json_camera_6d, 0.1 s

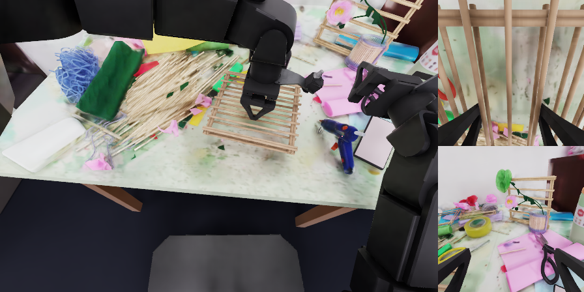R 315 -135 360, 14 -80 58, 98 18 1, 99. L 87 -93 449, -1 50 87, -27 83 -48, 63. Base. Camera 433, 0 -50 -87
{"right": {"position": [0.315, -0.135, 0.360], "rotation": [0.112, -0.567, -0.816, 0.984, 0.180, 0.010], "gripper": 0.099}, "left": {"position": [0.087, -0.093, 0.449], "rotation": [0.963, 0.236, -0.130, -0.270, 0.834, -0.481], "gripper": 0.063}, "base": [0.000, 0.000, 0.000]}

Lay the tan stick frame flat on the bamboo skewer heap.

{"right": {"position": [0.315, -0.135, 0.359], "rotation": [0.112, -0.566, -0.817, 0.984, 0.180, 0.010], "gripper": 0.099}, "left": {"position": [0.071, -0.101, 0.453], "rotation": [0.964, 0.232, -0.132, -0.266, 0.836, -0.480], "gripper": 0.056}, "base": [0.000, 0.000, 0.000]}
